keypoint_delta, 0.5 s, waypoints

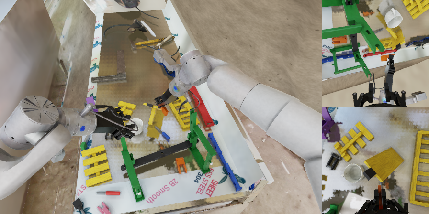R 1 550 525, -37 88 31, 85 17 50, 5. L -91 440 353, 51 67 54, -49 -29 82, 23. Camera 694, 0 73 68, 100 0 0

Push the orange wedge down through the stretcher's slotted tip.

R487437495451426561438443541 L516548536442387574444437606
